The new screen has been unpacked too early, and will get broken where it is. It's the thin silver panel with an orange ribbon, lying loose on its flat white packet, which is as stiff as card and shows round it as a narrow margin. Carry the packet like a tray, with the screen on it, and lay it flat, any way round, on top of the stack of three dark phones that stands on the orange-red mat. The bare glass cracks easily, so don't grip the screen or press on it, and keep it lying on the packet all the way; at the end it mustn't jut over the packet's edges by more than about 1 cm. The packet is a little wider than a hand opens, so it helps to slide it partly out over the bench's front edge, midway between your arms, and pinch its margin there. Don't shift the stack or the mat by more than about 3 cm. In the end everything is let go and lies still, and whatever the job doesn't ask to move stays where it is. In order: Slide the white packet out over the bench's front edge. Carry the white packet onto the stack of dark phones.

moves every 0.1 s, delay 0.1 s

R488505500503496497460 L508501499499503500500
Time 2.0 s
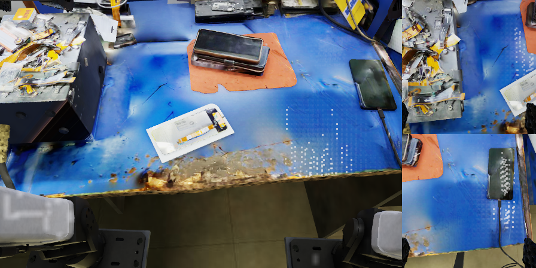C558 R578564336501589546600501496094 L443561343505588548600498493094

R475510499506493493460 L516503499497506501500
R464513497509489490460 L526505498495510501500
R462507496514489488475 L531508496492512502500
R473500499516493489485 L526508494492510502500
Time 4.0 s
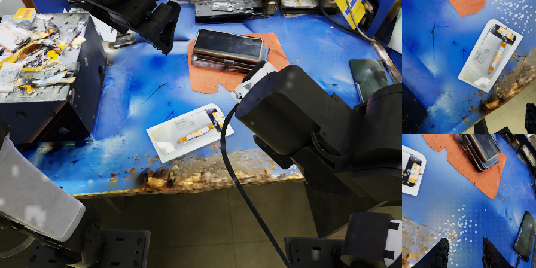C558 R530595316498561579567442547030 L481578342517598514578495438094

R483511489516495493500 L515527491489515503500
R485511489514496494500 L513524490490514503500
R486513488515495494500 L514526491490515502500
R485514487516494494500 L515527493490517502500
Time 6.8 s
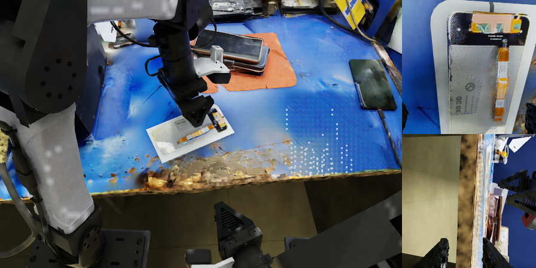C558 R508635292459521588492402520030 L494625340511598485544482412094

R500494500507498499500 L498506490495502501500
R501493501506499500500 L498505490494502502500
R502493501506500500500 L498505489494502502500
R504494502506500499500 L498505490494502502500
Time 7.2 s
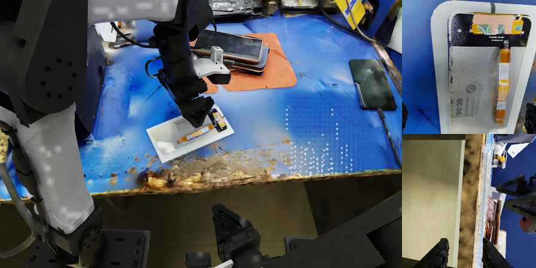C558 R507635291457520588492402519030 L494626341511598485544482412094

R505494502506500499500 L498504490495502501500
R505494502506500499500 L498503490495502501500
R506495503506501499500 L498503490495502501500
R506495503506501498500 L498503490495502501500
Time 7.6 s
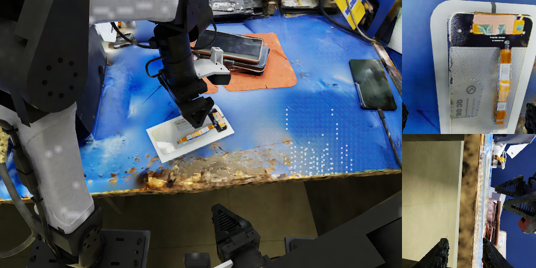C558 R507635291457520588493402519030 L494626341511598485544482412094

R506495503506501498500 L498503490495502501500
R505495502506501498500 L498503490495502501500
R505495502505501499500 L498503490495501502500
R505495502505501499500 L497503490495501502500
R504494502505500499500 L497502491495501502500
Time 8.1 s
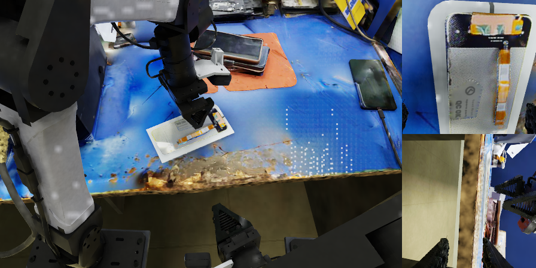C558 R507635291457520588492402519030 L494627340511598484543481412094

R504494502505500499500 L497501491496500502500
R504494502505500499500 L497500492496500502500
R504494502505501499500 L497500492496500502500
R504495502505501499500 L497500492496500501500
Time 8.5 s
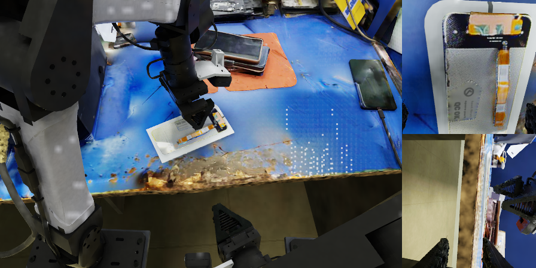C558 R507635291457520588492402518030 L494627340511598484543481412094

R504495502505501499500 L497500492496500501500
R504494502505501500500 L496500492496500502500
R504494502505501500500 L496500492496500502500
R504494502505501500500 L496500492496500502500
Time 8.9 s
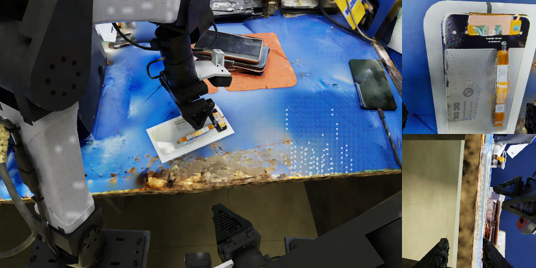C558 R507635291457520588492402518030 L494627340511598483543480412094

R504494502505501500500 L496500492496500502500
R504494502505501500500 L496500493496500502500
R503495501504500500500 L496500493496500502500
R502497501503500500500 L497500494497500502500
R502499501 L498499495
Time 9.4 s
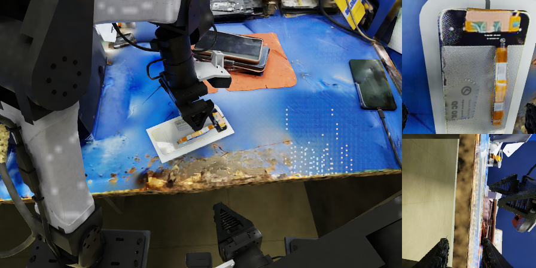C558 R508634291457517589493402516030 L494627339510598482543479412094

R502500501 L498499496
R502500501 L498499496
R502500501 L498499496
R502500501 L498499496
R502500501 L498502495
L499507494498501501500
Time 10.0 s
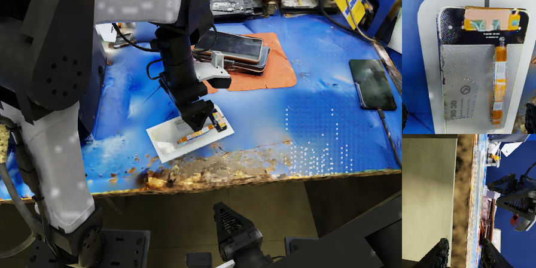C558 R508634292457517589493401515030 L494627339510598481543479412094

L499512495
R502500501 L499516496
R502500501 L501516500
L503514504503501498500
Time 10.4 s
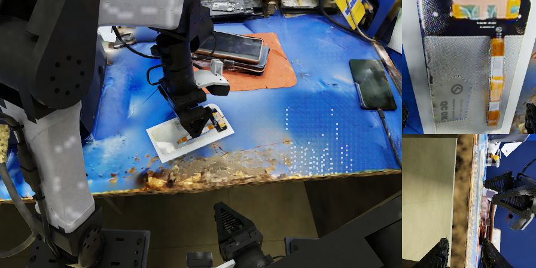C558 R508634292457517589492401515030 L493631336507597477543476413094

L505511506504501498500
L505512506504501498500
L505510504504501498500
L505509503503501498500
L507508499503501498500
